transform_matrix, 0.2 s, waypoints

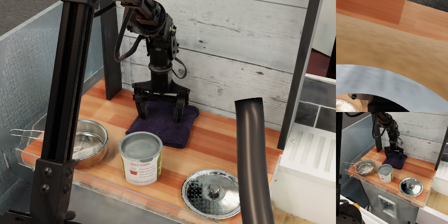R 366 93 21, 2 1 -100, 30 -96 0, 49. Camera -146 -196 462, 70 38 -60, 47 -88 0
matrix: 0.955 0.295 0.023 0.366 0.295 -0.955 0.011 0.093 0.025 -0.004 -1.000 0.021; gripper: 0.049

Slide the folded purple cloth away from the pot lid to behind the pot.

matrix: 0.977 0.214 0.009 0.356 0.214 -0.977 0.001 0.125 0.009 0.001 -1.000 0.014
